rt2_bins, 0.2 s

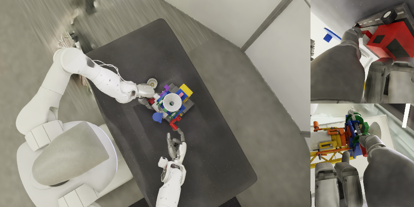R 466 -99 228, -2 98 20, -79 -14 59, 33, tips -49 -76 196, -45 -115 195, -23 -77 97, -4 -81 91, 15 -88 82. L 484 87 69, 13 -58 -80, 97 24 -2, 66, tips -52 61 200, -52 141 199, -21 75 100, -1 76 94, 18 83 84. Camera 385 -87 1322, 8 14 -99, 87 -50 0

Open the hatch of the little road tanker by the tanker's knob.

0 142 109 140 158 160 111 160 128 128 128 128 128 128 128 128 128 128 128 128 128 128 128 142 114 120 132 122 127 196 128 128 128 128 128 128 128 128 128 128 128 128 128 128 128
